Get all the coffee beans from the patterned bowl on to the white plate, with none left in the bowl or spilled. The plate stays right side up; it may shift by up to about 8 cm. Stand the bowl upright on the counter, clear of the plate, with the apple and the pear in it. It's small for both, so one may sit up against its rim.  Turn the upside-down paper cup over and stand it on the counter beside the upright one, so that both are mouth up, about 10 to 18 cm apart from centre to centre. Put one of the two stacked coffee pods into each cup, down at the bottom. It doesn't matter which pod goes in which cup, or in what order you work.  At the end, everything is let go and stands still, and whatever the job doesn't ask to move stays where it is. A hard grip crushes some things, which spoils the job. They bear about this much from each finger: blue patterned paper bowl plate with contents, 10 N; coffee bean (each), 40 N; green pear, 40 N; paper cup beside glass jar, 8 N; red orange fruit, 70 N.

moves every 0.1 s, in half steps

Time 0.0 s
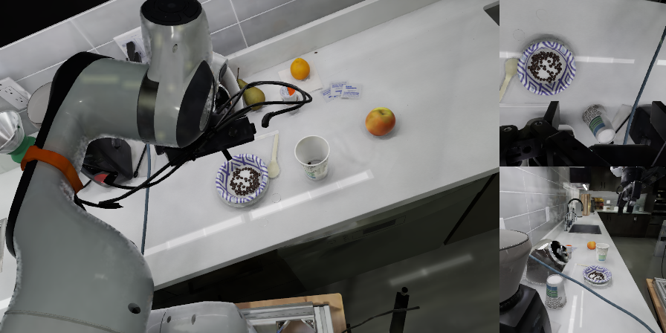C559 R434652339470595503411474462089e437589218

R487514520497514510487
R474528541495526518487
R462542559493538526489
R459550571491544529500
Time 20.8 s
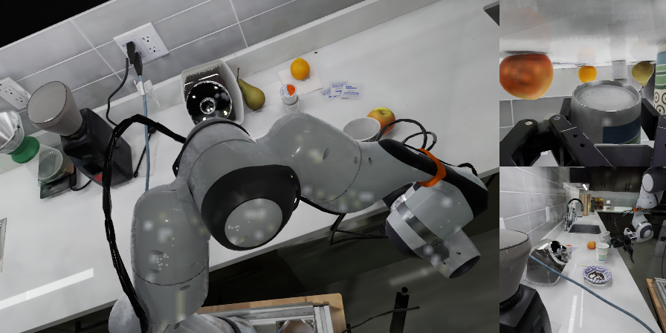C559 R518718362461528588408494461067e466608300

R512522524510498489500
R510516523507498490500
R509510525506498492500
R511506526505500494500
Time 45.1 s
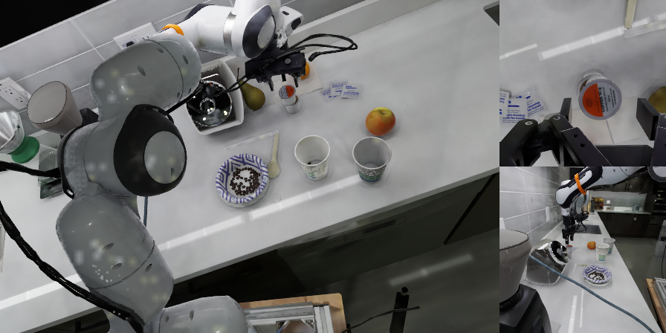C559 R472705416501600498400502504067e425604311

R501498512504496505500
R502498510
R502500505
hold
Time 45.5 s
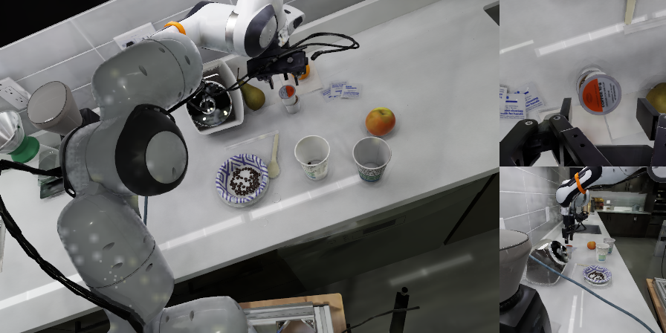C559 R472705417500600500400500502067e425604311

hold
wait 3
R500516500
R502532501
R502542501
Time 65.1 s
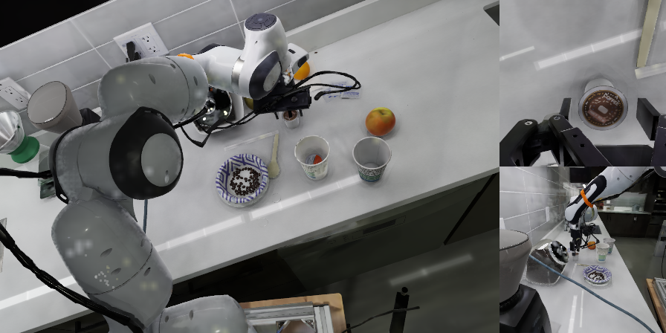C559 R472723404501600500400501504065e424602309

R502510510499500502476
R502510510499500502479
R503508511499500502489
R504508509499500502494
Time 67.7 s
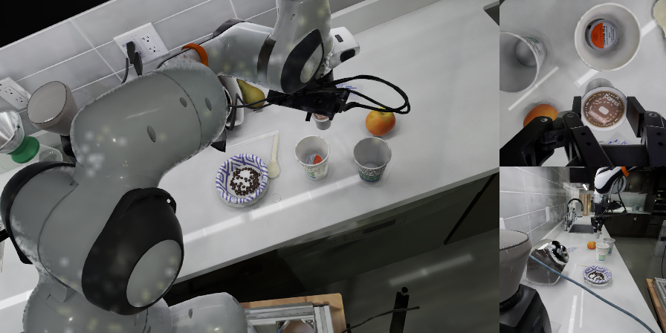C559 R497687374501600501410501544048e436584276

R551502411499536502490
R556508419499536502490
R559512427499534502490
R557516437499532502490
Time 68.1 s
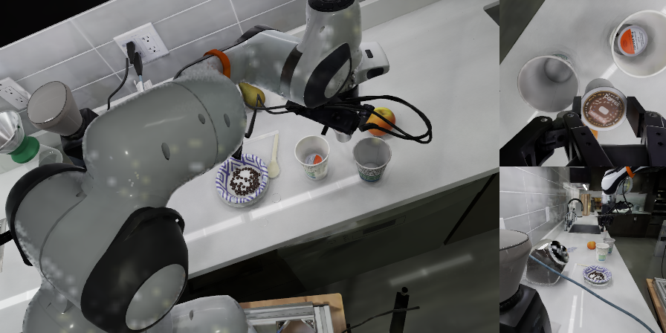C559 R508688364500600500418500558048e438584274

R539514455500526500490
R532518469500524500490
R528522481500522500490
R528524485500520500490
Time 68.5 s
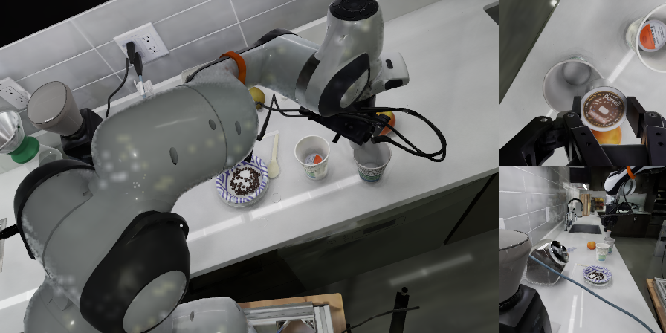C559 R515689359500600500424500565048e439584274

R528522485500518500490
R527516487500516500490
R523510490500514500490
R522506493500512500490
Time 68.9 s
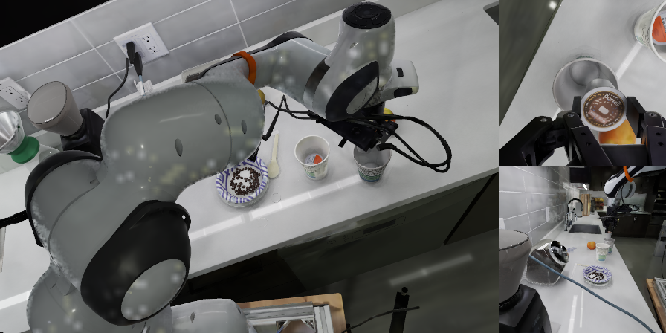C559 R518692358500600500428500570048e439585277

R519504494500510500490
R520504492500510500490
R518504491500508500490
R513502493500506500490
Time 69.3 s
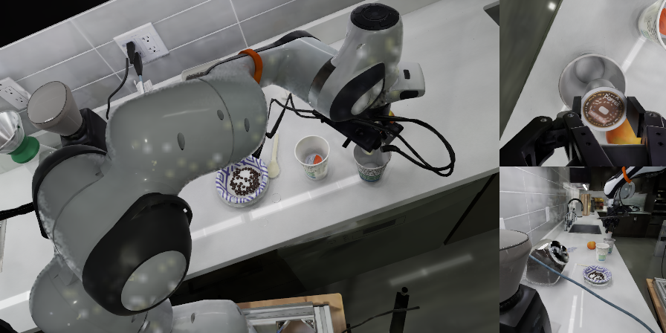C559 R521693357500600500431500573048e439585280

R507500495
R505498496
R502496496
R503496495
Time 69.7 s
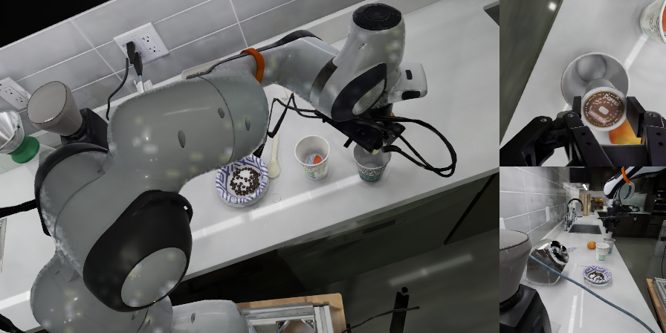C559 R522693357500600500432500573048e439586280

R500498496
R497498496
R496498500
R493498501
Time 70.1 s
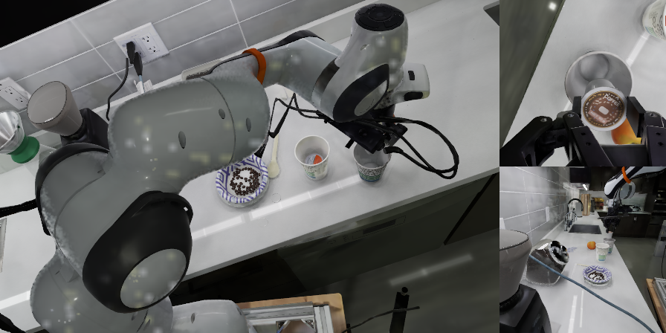C559 R522693357500600500433500574048e439586280

R493500501
R494500499
R496500498
R496500498
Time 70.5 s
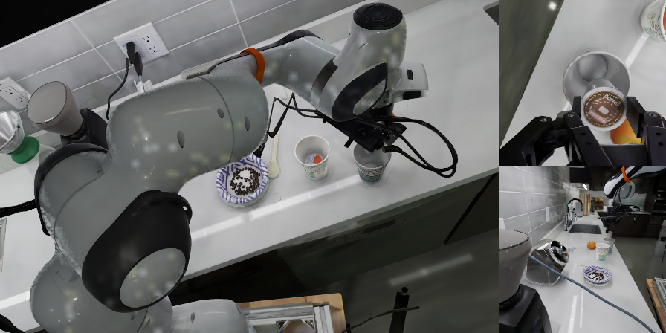C559 R522693357500600500432500574048e439586280

R496500498
R496500498
R496500498
R496500498
R496500498
R496500498
R496500498
R496500498
R496500498
hold
R499516497
R501532498
R503550499
R509560500
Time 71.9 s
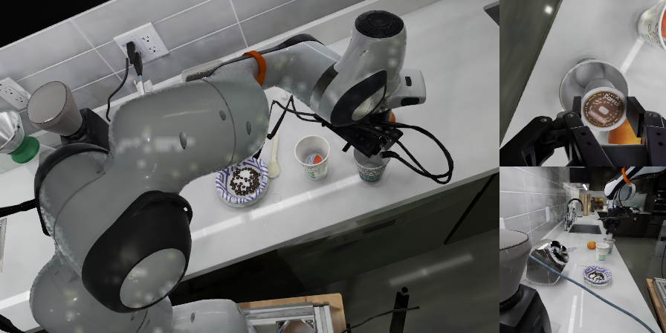C559 R520696356497600501433498574048e439586281

R516554504
R521552504497498494490
R521546507497498492490
R521542507499500493490
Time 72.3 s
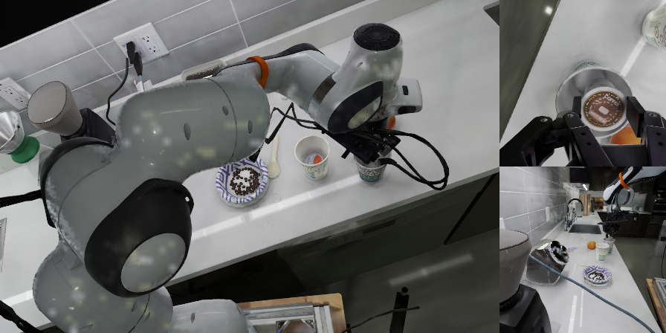C559 R519702356498600500433498574048e438587284

R522538505
R521530502
R521528502
R521528504
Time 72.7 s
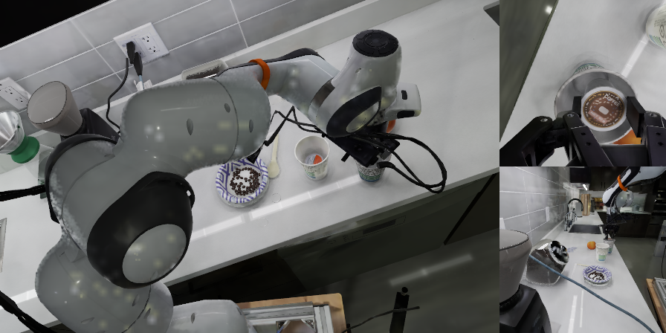C559 R519705356498600500433499574048e438588286

R521530504
R521532504
R521526504
R521522504
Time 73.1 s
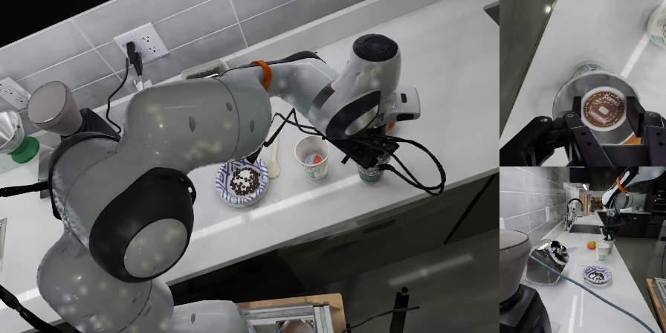C559 R519707356498600500433499574048e438588287

R521516504498498495514
R521514504
R521514504
R521514504500498496493
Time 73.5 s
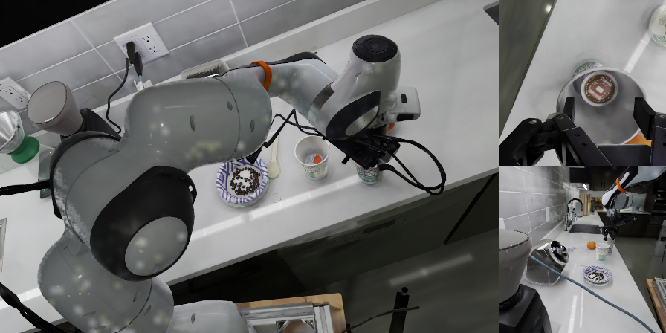C559 R520708356499600500433499574061e438589288

R519512503500498496488
R512510502499498497490
R509506505
R504500505
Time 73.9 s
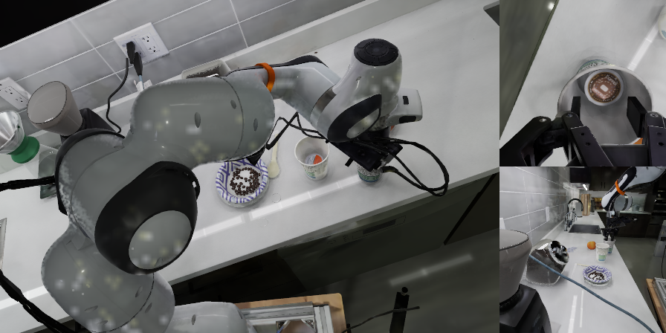C559 R522710356500600500432500574050e439590289

R504494505
R503492504
R502494501
R498496499
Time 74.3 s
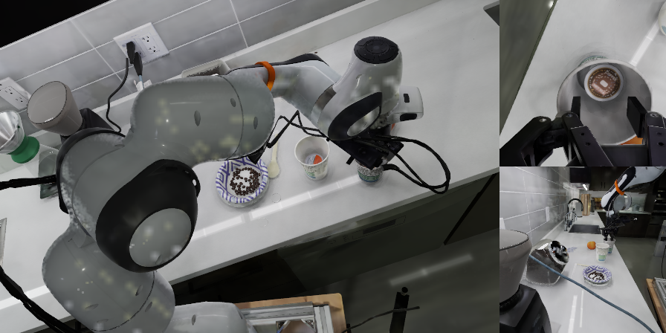C559 R522709357501600500432500573050e439590290

R496498498
R495498497
R495498497
R495498497
R495498497
R495498497
R495498497
R496498498
hold
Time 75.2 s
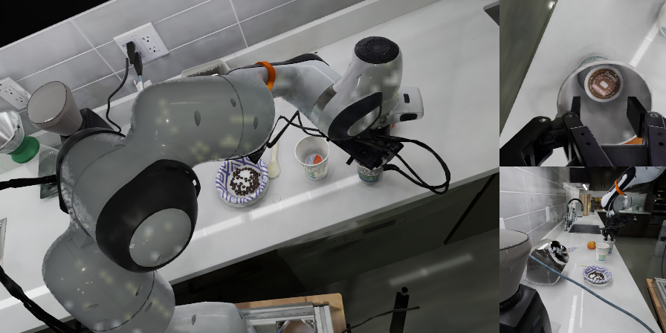C559 R522709357500600500432500573050e439590289

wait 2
R498466499
R496436498
R474424489500496496475
R450426479497494492475
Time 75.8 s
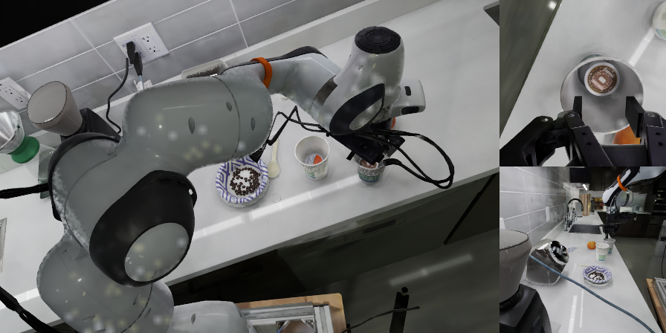C559 R522702356501600500431501572042e439587284

R426438473498494490478
R407456467500492491488
R395466463502490492500
R392472460504488493500
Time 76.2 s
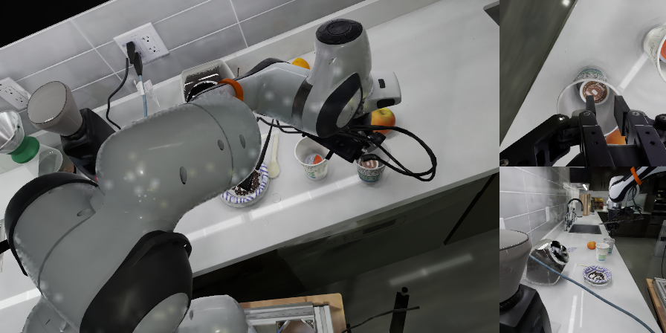C559 R512694352507600496427508568025e440583267

R412478470505492494500
R413478473506490492500
R411478472506488489500
R406478469503486486500
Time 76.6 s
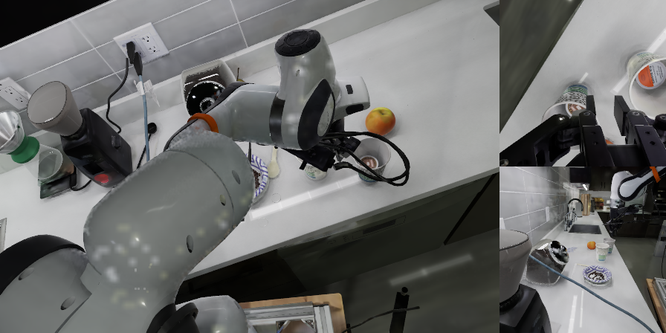C559 R500691349511599498422510562025e443582250

R424484472502490488500
R424486472503486486500
R423490471502482483500
R412490470500480478500
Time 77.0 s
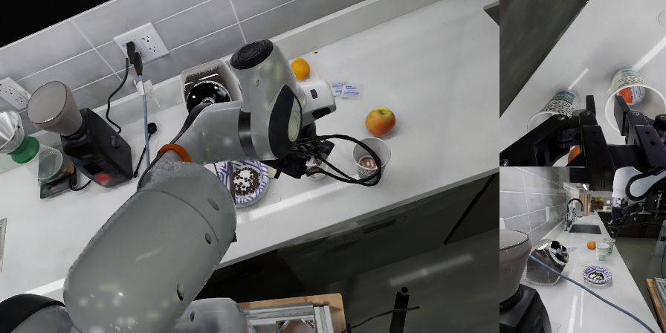C559 R490688346516599499418514556025e443583239

R432494476500486482500
R429496476501482480500
R429500476500478478500
R431502477501478476500
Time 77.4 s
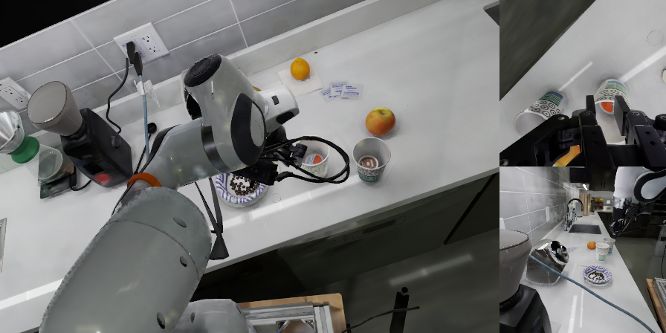C559 R476686344526597501414523545025e441585230

R421504479500474473500
R416504479501472471500
R429504481501476476500
R426506482502474474500
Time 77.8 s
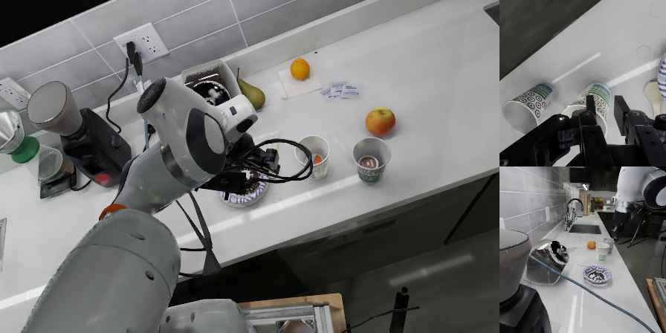C559 R466686342536593504412533534025e439586225

R421506483500472473500
R428506487501476476500
R422510489500472473500
R419514491501468471500
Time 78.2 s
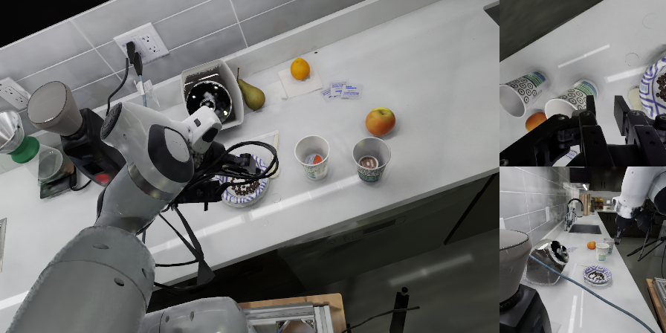C559 R453686340547588510413545519025e438587222

R434514493501474476500
R429522493500472475500
R426528495500468473500
R440526498500474478500
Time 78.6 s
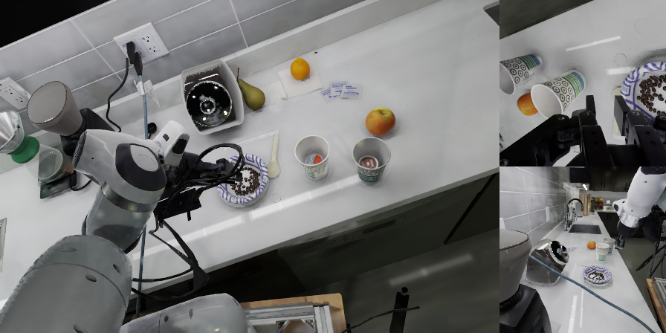C559 R443688339555582517417555506025e438587222

R436538502500472475500
R434546506499468472500
R444544507499474477500e491476561
R438556511499472477500e479472579
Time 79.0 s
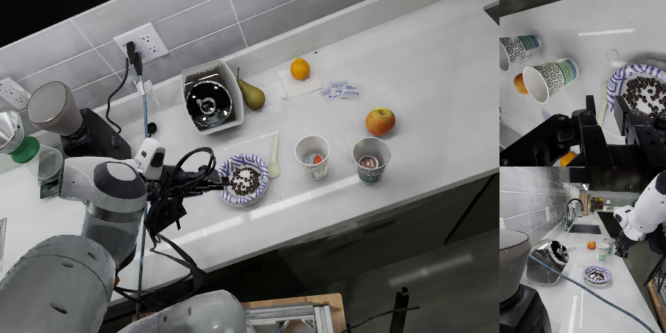C559 R436691339561575524423564495025e437586225

R434566515500468475500
R442560515499474479500
R435572516498470478500
R432580519498468478500
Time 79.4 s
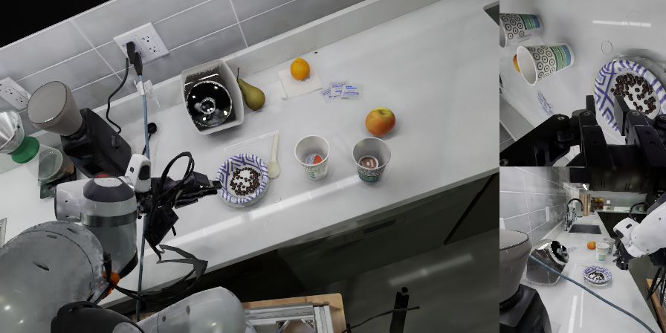C559 R429697340566568532433573485025e433582234

R438574520499470481500
R432582519497470480500
R427586523496468478500
R433578521496472482500
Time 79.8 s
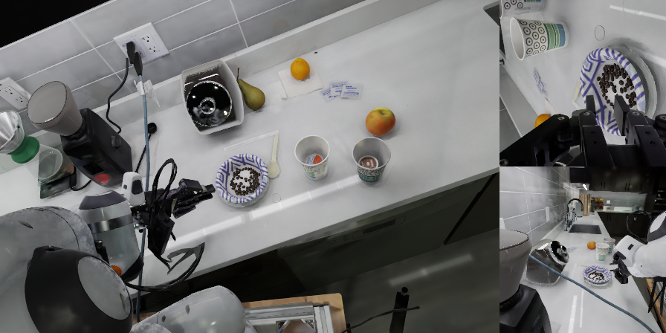C559 R421706342569559543447581474025e425580248

R443590513498470483500
R457596509500472482500
R469588504503476486500
R477584497503480490500
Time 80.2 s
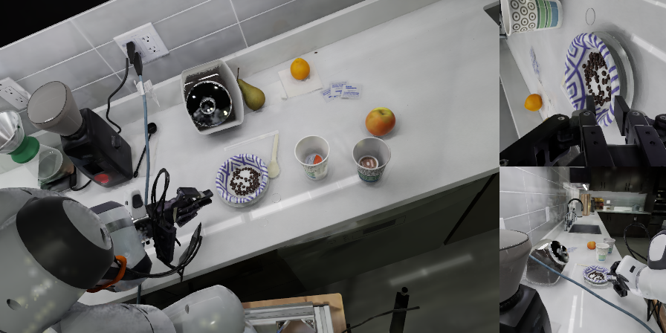C559 R417715343568553551457585469025e418581261

R482576495501482494500
R485568494502484496500
R488560494502486496500
R489552492503488499500
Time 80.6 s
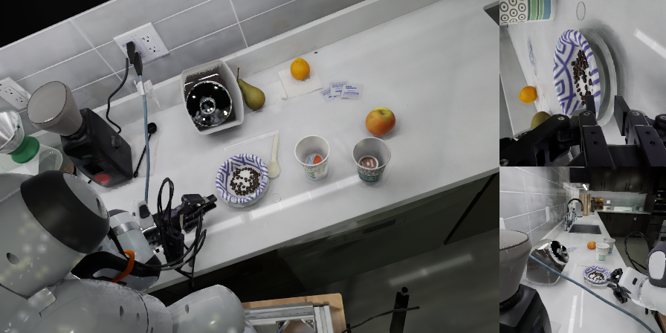C559 R417723343566549557463587468025e412583271

R487546491503490499500
R486542493500492500500
R483542493499494502500
R484542496
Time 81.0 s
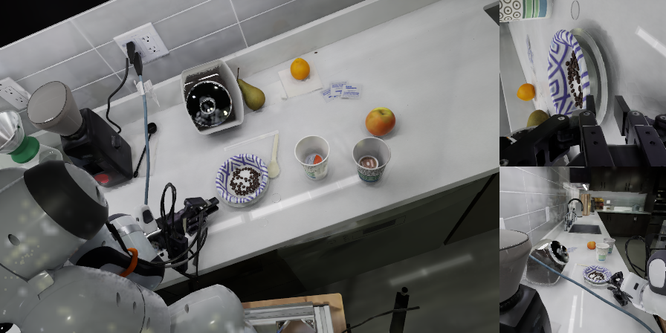C559 R417727342566547559465588468025e410585275

R484542496
R485538494
R488532494
R488528494
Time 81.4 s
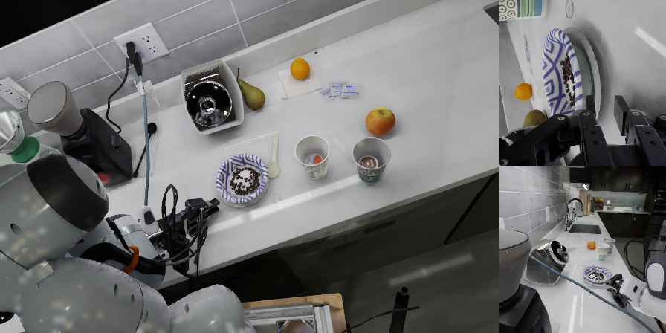C559 R417729342566547559465588468025e409586278

R488524494
R488522494
R488522494
R489520494
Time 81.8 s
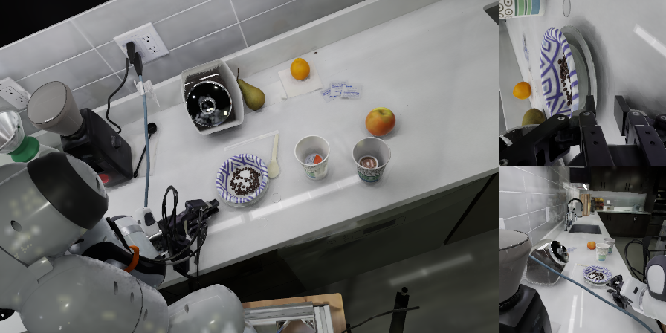C559 R417730342565547560465588468025e408586279

R491516495
R493514496
R493514496
R493514496
R495496497
R496480495
R499468497
R504456500
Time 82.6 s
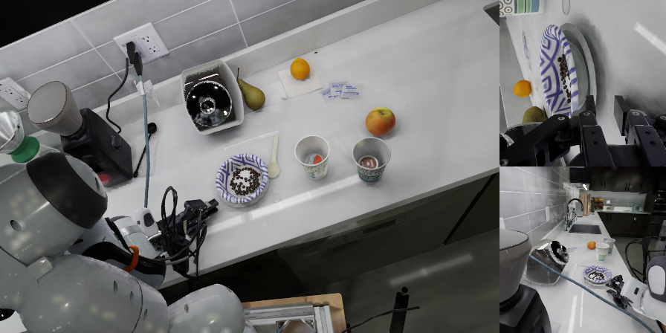C559 R416729343564547561465588468025e408586279

R513460505
R524468506
R535480507
R538488509493500501500
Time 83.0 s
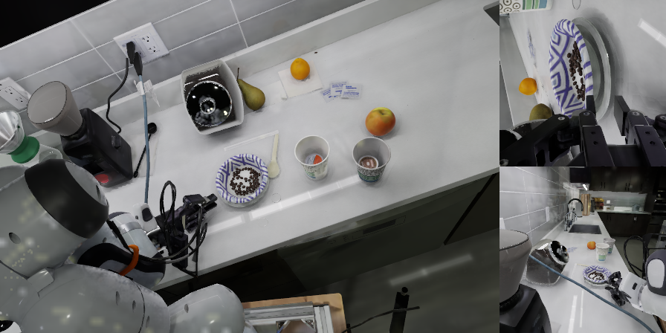C559 R417726345564547561465588469025e410585276

R539492511493500501500
R539494511493500501500
R532494508494500499500
R527494505
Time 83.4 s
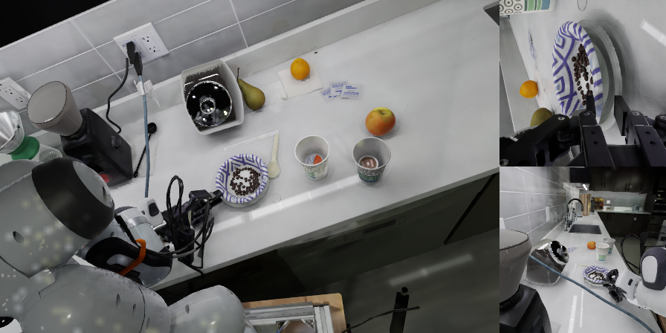C559 R420726348564547561465588469025e412585277

R524494506493500501500
R522496505493498501500
R524496506493500501500
R526496507493500501500
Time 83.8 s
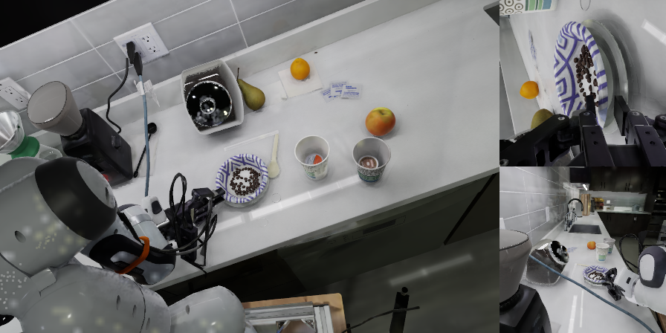C559 R422726349564547561465588469025e412585277

R522496505493500501500
R519496503493500501500
R513496500
R512496499
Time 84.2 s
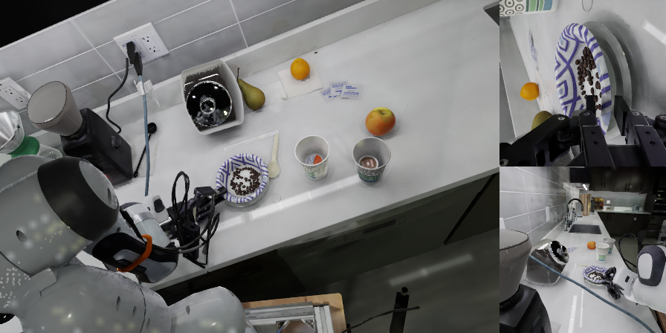C559 R423726350564547561465588469025e413585277

R512496499494500499500
R510494498
R507494499
R505494498
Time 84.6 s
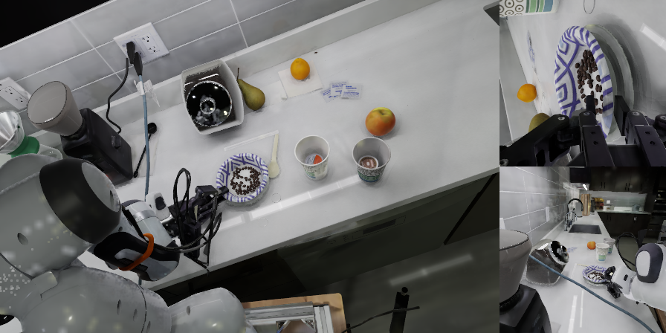C559 R425726350564548559465588467025e414584277

R502494496
R500496496
R500498496
R500498496
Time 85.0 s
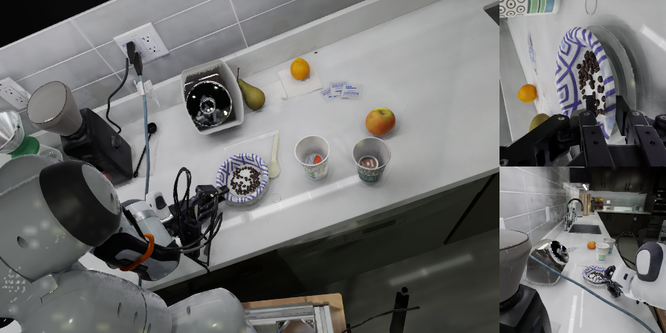C559 R425726350564549559465587467025e414584276

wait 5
R501502503
R503502506
R506504510
R509504514
R512506515
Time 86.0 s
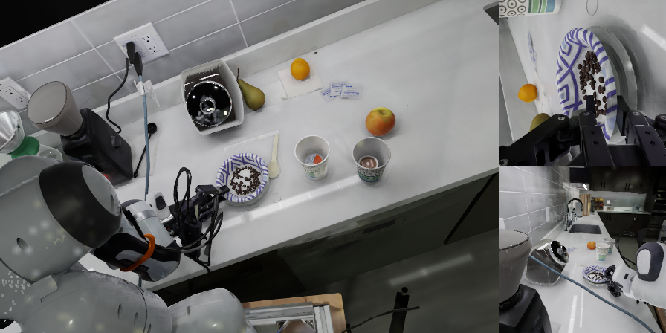C559 R425725350564548560465588466025e414584276

R514506516
R514510516
R514512516
R514514516
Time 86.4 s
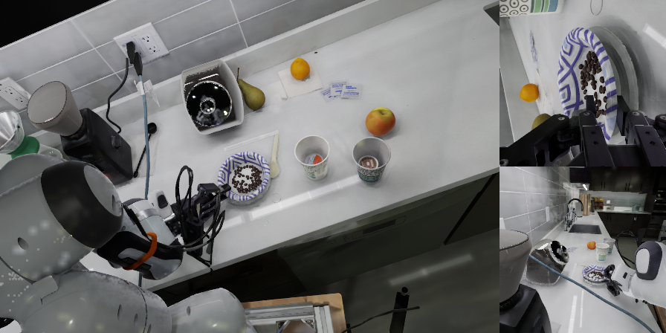C559 R427725351564548560466588467025e415584276

R511518517
R510518514
R507518513
R505518512
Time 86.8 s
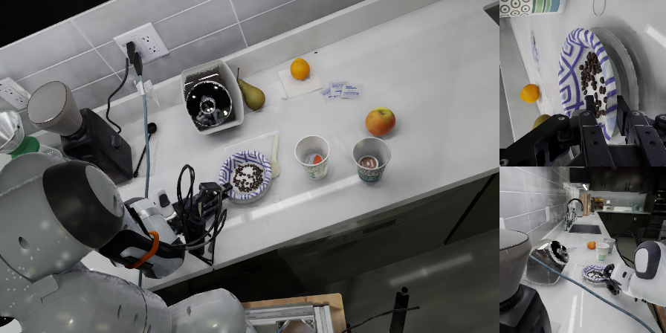C559 R427725352564547560466588466025e415584276

R503518511
R503518511
R503518511
R503516511
R502514510
R499508506
